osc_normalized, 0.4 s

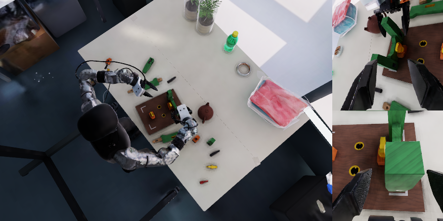R 350 -63 55, 15 78 -61, 98 -19 -1, 73. L 285 68 159, 42 -76 -49, -82 -10 -56, 41. Camera 107 -282 1257, 15 21 -97, 79 -61 -1

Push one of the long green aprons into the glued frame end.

[-0.060, -0.209, 0.120, -0.293, -0.286, 0.281, -0.79, 0.000, 0.000, 0.000, 0.000, 0.000, 0.000, 0.00]
